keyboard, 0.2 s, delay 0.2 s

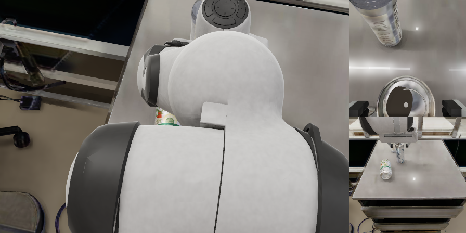R 87 780 509, 4 97 24, 98 0 -19, 78. Camera 907, 0 89 46, 100 0 0

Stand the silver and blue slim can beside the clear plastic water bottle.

> s1
